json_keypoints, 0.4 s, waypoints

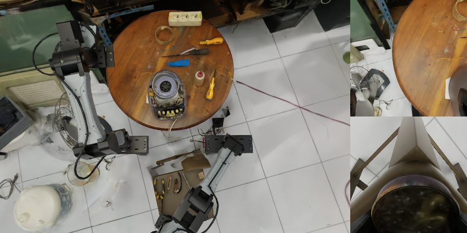R -365 42 -202, 1 -1 -100, 47 88 0, 66. L 284 272 306, 48 0 -88, 0 -100 0, 98. Camera -89 2 1104, 19 0 -98, -1 -100 0
{"right": {"points": [-366.6, 42.5, -81.8, -385.1, 3.4, -201.8, -344.5, 79.7, -201.8]}, "left": {"points": [226.5, 272.5, 411.6, 283.8, 213.3, 306.3, 283.8, 331.1, 306.0]}}

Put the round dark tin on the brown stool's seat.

{"right": {"points": [-366.7, 42.6, -82.1, -382.4, 10.4, -202.1, -348.6, 73.7, -202.0]}, "left": {"points": [226.6, 272.5, 411.6, 283.9, 213.3, 306.4, 284.0, 331.0, 306.1]}}
